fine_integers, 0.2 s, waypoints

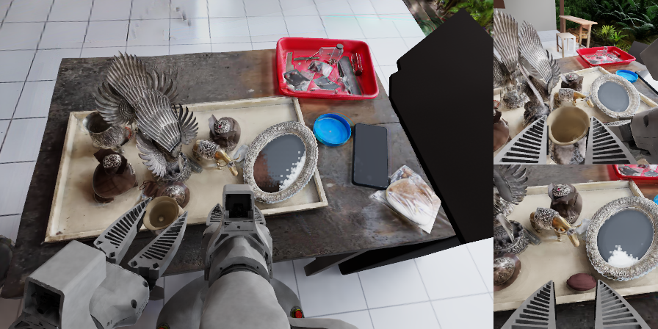R 359 -22 57, 63 -4 -78, -7 -100 0, 55. L 333 96 144, 79 -39 -47, -44 -90 0, 54. Base. Camera 183 1 568, 47 -10 -87, -11 -99 5
35909,-2170,5722,29364,-1060,10433,5489,33276,9555,14399,24503,-5691,14663,5423,0,0,0

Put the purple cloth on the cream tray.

35887,-2245,5627,29366,-1084,10398,5684,33268,9547,14400,24504,-5689,14664,3557,-6,-16,-1
